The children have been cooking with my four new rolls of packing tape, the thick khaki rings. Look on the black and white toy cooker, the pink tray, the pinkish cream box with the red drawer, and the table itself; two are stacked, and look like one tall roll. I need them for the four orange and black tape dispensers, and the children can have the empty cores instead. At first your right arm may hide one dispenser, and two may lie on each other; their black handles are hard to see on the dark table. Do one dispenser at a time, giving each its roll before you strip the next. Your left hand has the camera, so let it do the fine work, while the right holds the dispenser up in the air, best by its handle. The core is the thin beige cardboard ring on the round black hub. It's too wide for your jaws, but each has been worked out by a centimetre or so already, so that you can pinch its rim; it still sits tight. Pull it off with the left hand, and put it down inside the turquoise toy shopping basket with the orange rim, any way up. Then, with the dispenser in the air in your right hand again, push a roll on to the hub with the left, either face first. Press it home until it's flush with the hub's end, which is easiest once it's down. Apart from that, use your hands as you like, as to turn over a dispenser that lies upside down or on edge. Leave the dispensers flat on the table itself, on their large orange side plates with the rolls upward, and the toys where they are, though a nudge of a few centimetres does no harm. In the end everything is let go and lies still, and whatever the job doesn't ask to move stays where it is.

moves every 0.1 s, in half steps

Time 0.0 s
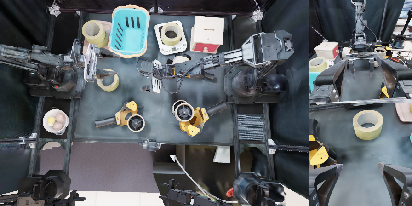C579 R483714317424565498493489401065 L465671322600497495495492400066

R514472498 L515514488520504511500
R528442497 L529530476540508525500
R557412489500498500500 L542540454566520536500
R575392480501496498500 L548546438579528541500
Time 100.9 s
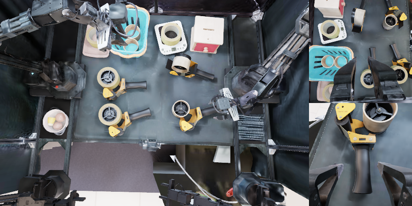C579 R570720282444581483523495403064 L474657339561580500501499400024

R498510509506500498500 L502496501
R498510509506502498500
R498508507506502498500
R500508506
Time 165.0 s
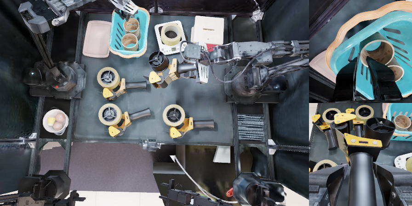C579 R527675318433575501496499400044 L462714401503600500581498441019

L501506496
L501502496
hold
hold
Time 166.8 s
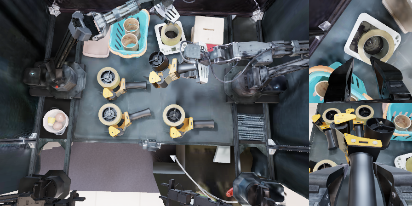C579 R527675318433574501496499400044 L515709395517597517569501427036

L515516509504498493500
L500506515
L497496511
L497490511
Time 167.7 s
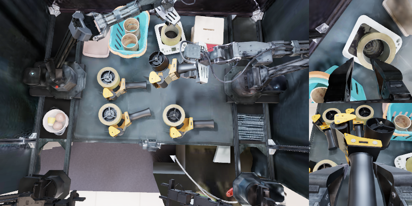C579 R527675318433574501496499400044 L515712396518597518570501428036

L501488504
L500490500
L502490499
L502490499
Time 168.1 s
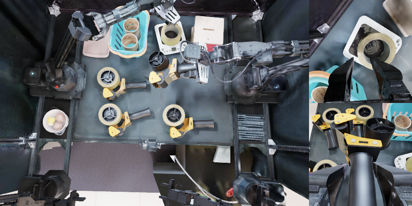C579 R527675318433574501496499400044 L515711396519597519570500428036

L502494499
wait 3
L501496502
hold
L508504506503518497500
L516506514504536493500
L522516519506550490500
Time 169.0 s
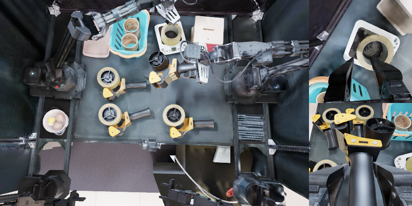C579 R527675318433574501496499400044 L518710397524595518559500419036

L518528522506552490500
L510544516503534495500
L504556507501518498500
L499562498498508501500
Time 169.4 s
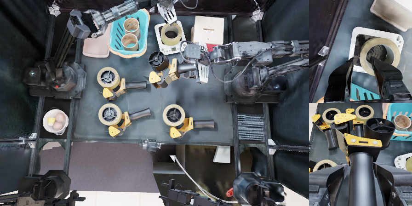C579 R527675318433574501496499400044 L520715401532593516543501410036

L498562494
L497546497
L495534497
L493532498
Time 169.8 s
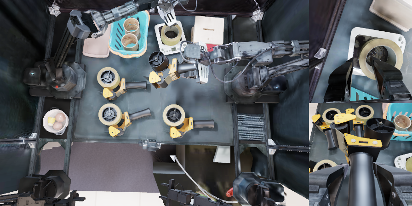C579 R527675318433574501496499400044 L521718400533593516542500409036

L493528498
L493528498
L493528498
L493526498
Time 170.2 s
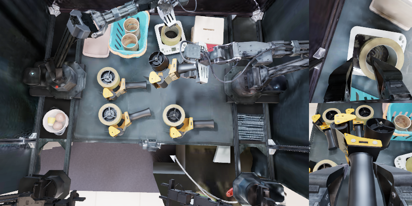C579 R527675318433574501496499400044 L520719400533593515541500409036

L498520499
L499514498499500502464
L499508498499500502464
L500502500500500500477
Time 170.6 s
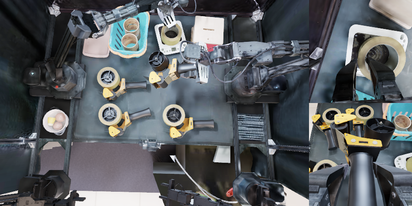C579 R527675318433574501496499400044 L520721400532594514541499409020

L499500502500500500481
L499502502500500500481
L499502502500500500481
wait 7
L497502503
L498502501
hold
hold
L497502503
hold
hold
R481514507503502510490 L498468501
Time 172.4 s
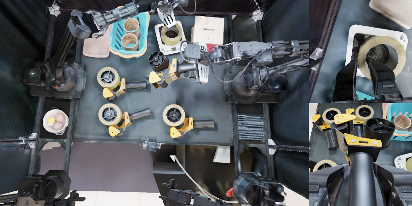C579 R526675318433574502496499400044 L520721400532594514541499409019

R460532515508504521490 L498434499
R451546509510500530490 L494390477497504497490
R451554501511494534490 L495356450494510491490
R463546487508488529490 L488328414488520485490
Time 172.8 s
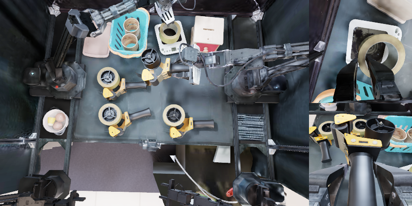C579 R518681320420560505495503400044 L516711397529595508539496408018

R476540479504486522490 L481312391487524481490
R490524484503492512490 L469318374484528479490
R497516490 L461334361483532482490
R500512494 L452346358483534482490
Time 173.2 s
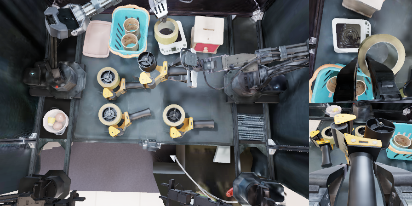C579 R516684318415553503499504400044 L510685380538592494525483405018

R503512495 L443354356483536482490
R503510495 L433362356485536481490
R503510495 L429364355484536479490
R501508496 L433410371487534481490
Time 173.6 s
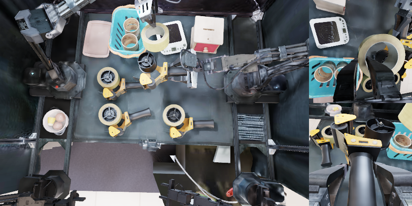C579 R516685318416554503499504400044 L499665360544587478506473404018

R499504498 L440454383488532485490
L465502422491522490490
L487528452497512495490
L501522471497506497490
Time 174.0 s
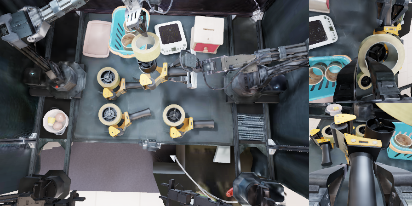C579 R516685318416554503499504400044 L492666351545585471496469405018

L502504475499506496490
L502488475499506496490
L502484477499506496490
L504484474499506496490
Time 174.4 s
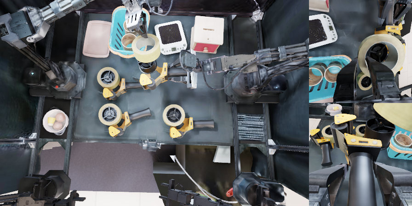C579 R516685318416554503499504400044 L492668351545585471496469405018

L502486475499506496490
L501486479
L501492487
L500496494
